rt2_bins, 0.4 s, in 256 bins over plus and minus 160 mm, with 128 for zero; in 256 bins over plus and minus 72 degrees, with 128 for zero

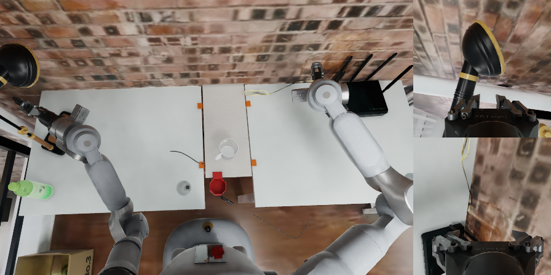R 669 -438 284, 62 -31 -72, 78 17 60, 101. L 568 608 390, 55 83 -8, 7 -15 -99, 31. Camera 168 5 1148, 31 -1 -95, -4 -100 0

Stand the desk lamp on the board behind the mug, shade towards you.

0 128 128 128 128 128 128 2 133 136 148 141 139 146 174
